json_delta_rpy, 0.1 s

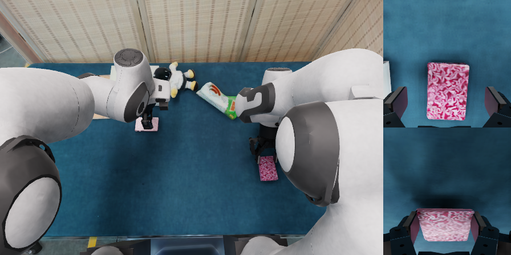R 326 -311 30, -61 -1 -79, 1 -100 1, 53. L 498 103 79, -1 0 -100, -100 3 1, 78. Camera 114 -30 875, 38 -2 -92, -6 -100 0

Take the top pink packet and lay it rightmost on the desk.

{"right": {"grip": 0.51}, "left": {"grip": 0.92}}
